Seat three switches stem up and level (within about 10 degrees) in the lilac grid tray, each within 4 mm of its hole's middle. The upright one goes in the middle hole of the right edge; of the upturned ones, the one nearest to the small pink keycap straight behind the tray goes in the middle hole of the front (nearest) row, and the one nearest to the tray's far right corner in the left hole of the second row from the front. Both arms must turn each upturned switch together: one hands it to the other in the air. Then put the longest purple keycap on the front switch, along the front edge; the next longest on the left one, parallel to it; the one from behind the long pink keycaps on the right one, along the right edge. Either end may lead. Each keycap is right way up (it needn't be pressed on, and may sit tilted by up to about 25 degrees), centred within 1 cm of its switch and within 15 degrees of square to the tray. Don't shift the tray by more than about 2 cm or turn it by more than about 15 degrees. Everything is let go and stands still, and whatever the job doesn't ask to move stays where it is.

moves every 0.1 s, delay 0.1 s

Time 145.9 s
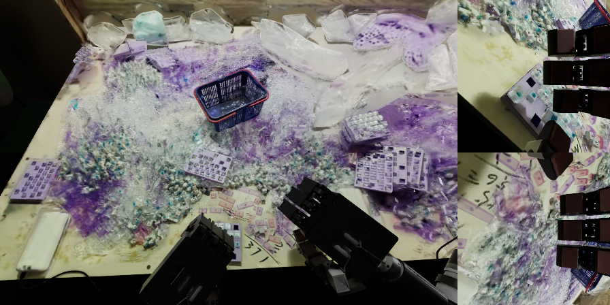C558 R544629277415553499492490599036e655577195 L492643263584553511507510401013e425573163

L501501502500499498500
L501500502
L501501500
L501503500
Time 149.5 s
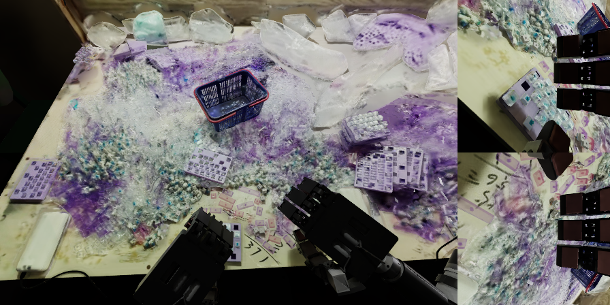C558 R544629277415553499492490599036e655577195 L491639263585552513509510401031e425571160

L487503499
L486503500500498501500
L487503500
L488503499500498501500
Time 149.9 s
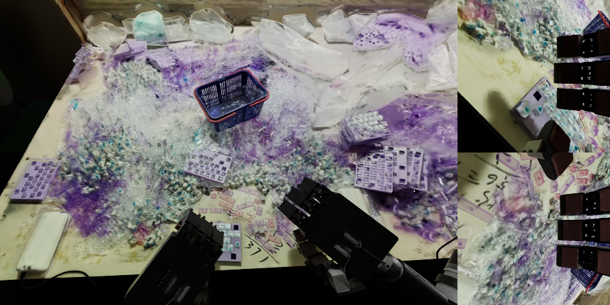C558 R544629277415553499492490599036e655577195 L485640263583553515512510401031e424571158

L487503499500497501500
L488503499500498501500
L489503500500498501500
L490502500
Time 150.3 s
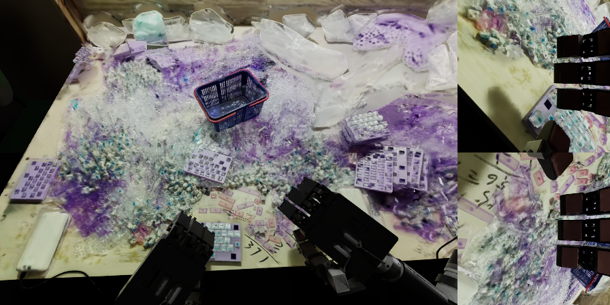C558 R544629277415553499492490599036e655577195 L480641263582554518515510402031e423571157

L491502499500499501500
L492502499
L493502500500498501500
L496501500
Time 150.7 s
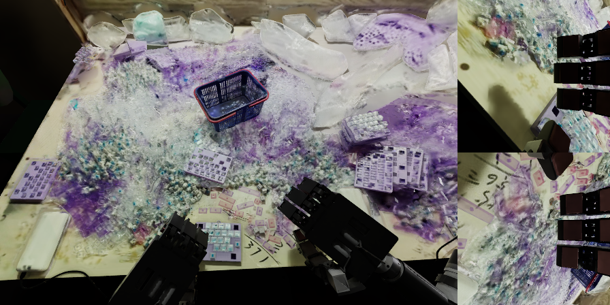C558 R544629277415553499492490599036e655577195 L476642262581555520517511402031e422571156

L499503500
L499505500
L500505500
L500504500
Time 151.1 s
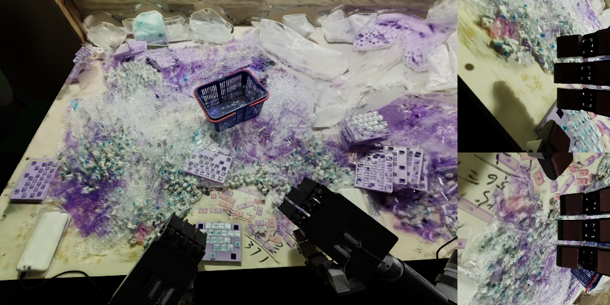C558 R544629277415553499492490599036e655577195 L476644262580556521518510402031e422571156

L500503501
L500504501
L499504500
L499503500
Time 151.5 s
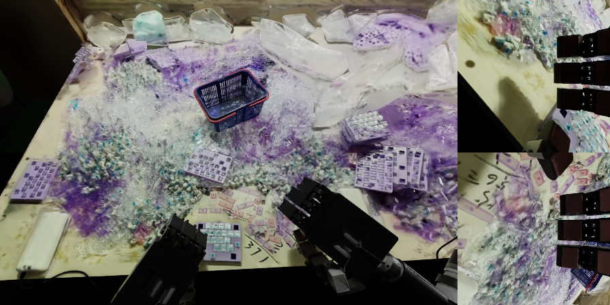C558 R544629277415553499492490599036e655577195 L476646262580556521518510402031e422572158

L500502501
L500502501
hold
L500502500
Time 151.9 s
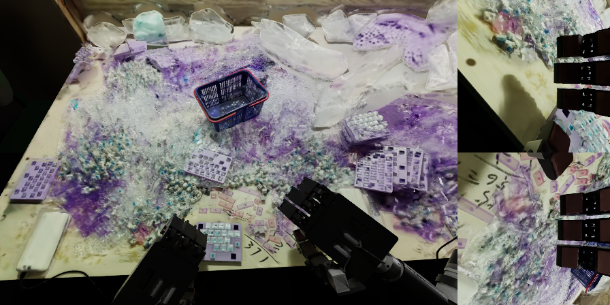C558 R544629277415553499492490599036e655577195 L476647262580556521518510402031e422572159

L500502500
L500502500
L500502500
L500502501
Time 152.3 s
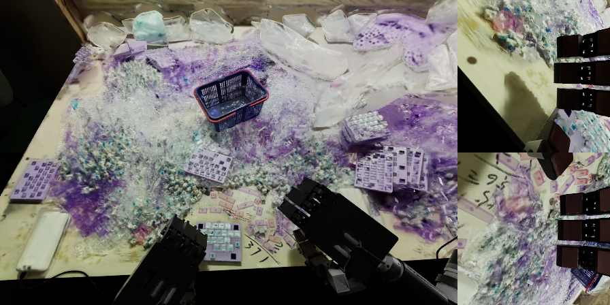C558 R544629277415553499492490599036e655577195 L476648262580556521518510402031e422573160

L499502501
L499502500
L500502500
L500502500
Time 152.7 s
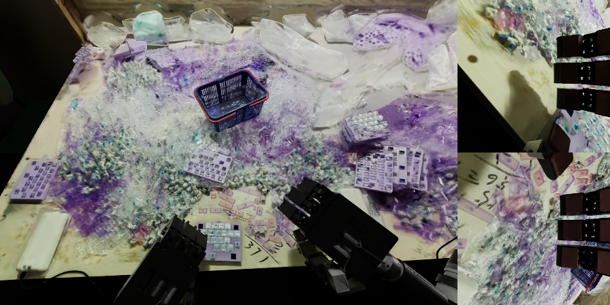C558 R544629277415553499492490599036e655577195 L475649262580556521518510402031e422573160

hold
hold
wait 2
L500500502
L500500503
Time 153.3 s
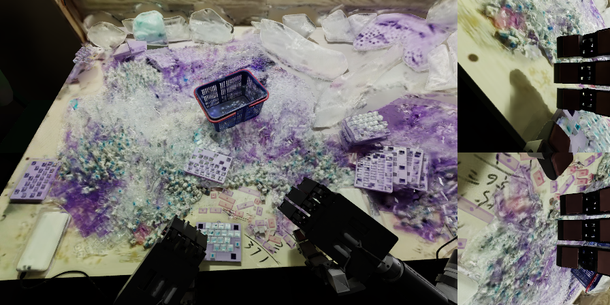C558 R544629277415553499492490599036e655577195 L475649262580556521518510402031e422573161

L500500502
L500500501
L500500502
L500500502
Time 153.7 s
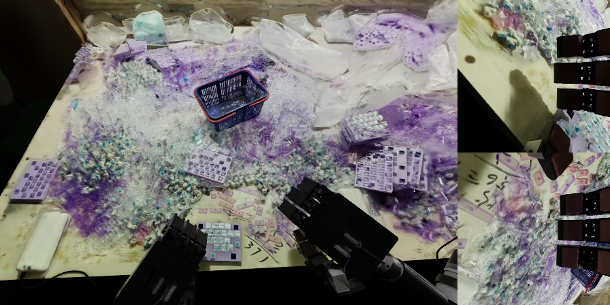C558 R544629277415553499492490599036e655577195 L475649263580556521518511402031e422573161

L500500502
L499500502
L499500502
L499500503
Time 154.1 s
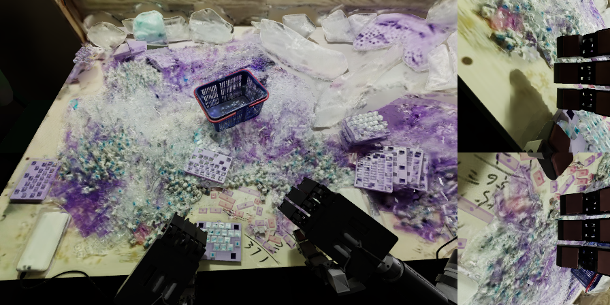C558 R544629277415553499492490599036e655577195 L475649264580556521518510402031e422574162

L499500503
L500500502
hold
hold
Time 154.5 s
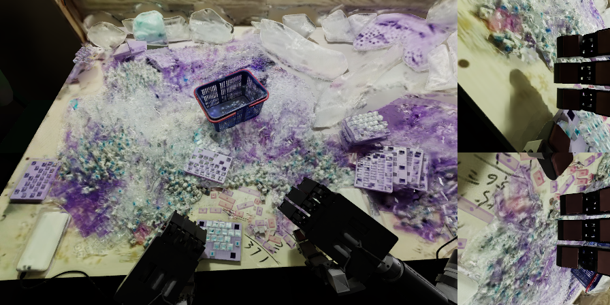C558 R544629277415553499492490599036e655577195 L475649265580556521518511402031e422574162

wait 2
L499500501
L499500503
L499500502
L500500501
L499499499
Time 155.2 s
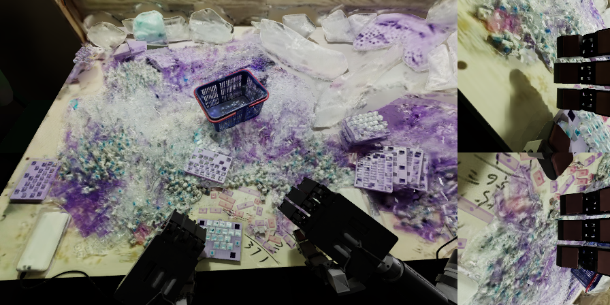C558 R544629277415553499492490599036e655577195 L475649266580556521518511402031e421574163

L499497497
L498496497
L497495498
L497494499
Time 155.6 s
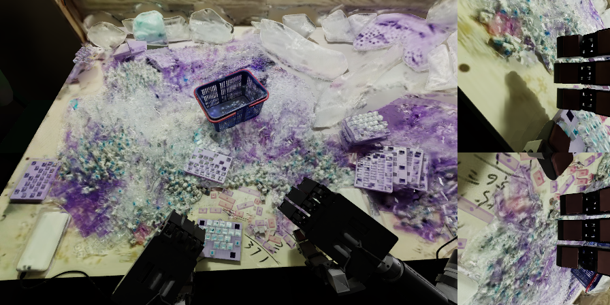C558 R544629277415553499492490599036e655577195 L474647265580556521518511402031e421573161

L497494499
L496492498
L496490499
L496490499
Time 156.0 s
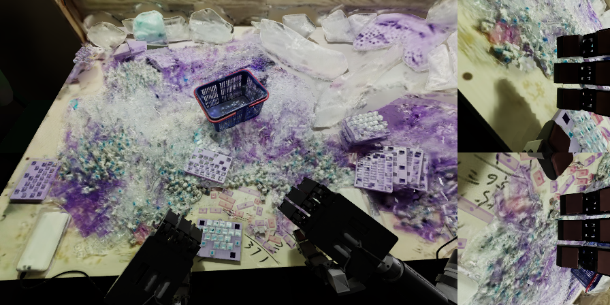C558 R544629277415553499492490599036e655577195 L473644265580556521518510402031e420572157

L495490499
L497495499
hold
hold
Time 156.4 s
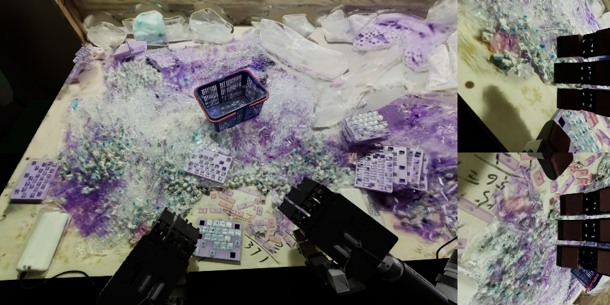C558 R544629277415553499492490599036e655577195 L471641264580556521518511402031e419572155

hold
L502494503502503498500e494504504
L506480510507510494500e482513513
L509466514513519491500e467522527
L508460509516527490500e454527539
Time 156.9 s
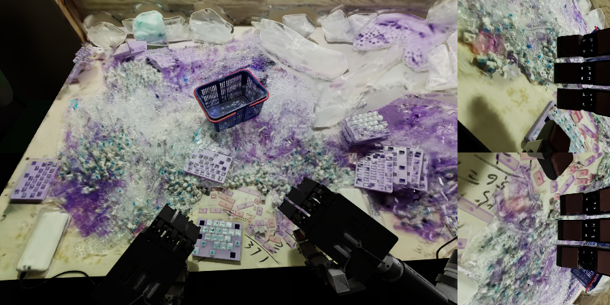C558 R544629277415553499492490599036e655577195 L474634267586548515507517402031e413575159

L500462497515534491500e445526548
L487471485511537495500e440520553
L474483476508537500500e442512552
L464493475504533503500e448505548
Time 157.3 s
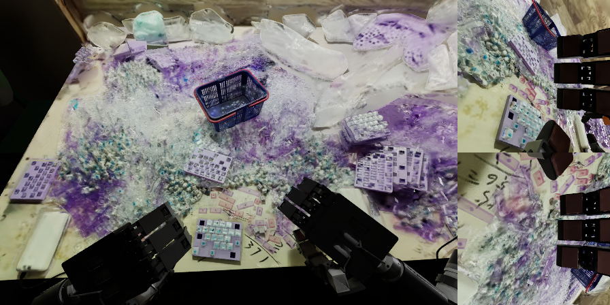C558 R544629277415553499492490599036e655577195 L472619261589537474460536416031e391585178

L462499482501525505500e459500537
L474501489501515504500e476498522
L490501498501505502500e491499508
hold
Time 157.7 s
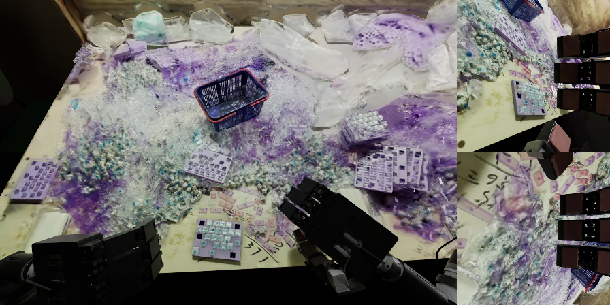C558 R544629277415553499492490599036e655577195 L460618254574542448434535434031e375585191

hold
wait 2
R500500500500500500485
R500500500500500500485
hold
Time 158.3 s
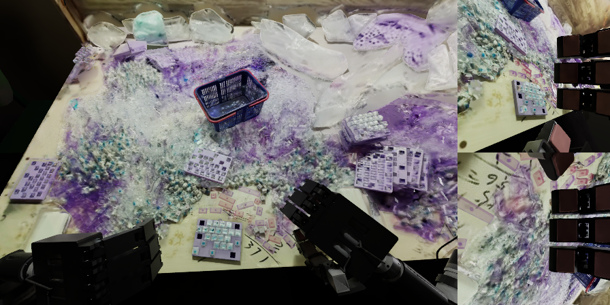C558 R544629277415553499492490599020e655577195 L460618254574542448434535434031e375585192

hold
hold
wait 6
R495503502499501499500e495503501
R479512508497503497500e479510505
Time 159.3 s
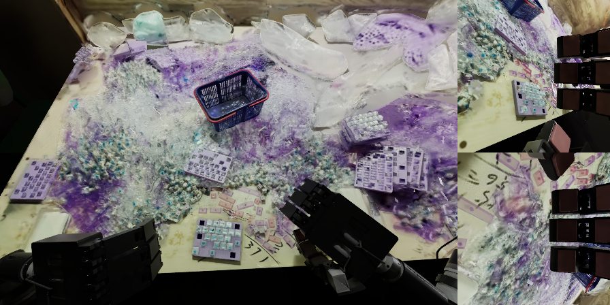C558 R543630278415553499493490599020e653578196 L460618254574542448434535434031e375585192

R459520511493505495500e460517509
R441523506490505494500e445520511
R428522497489503493500e435518512
R420517487488499492500e431513511
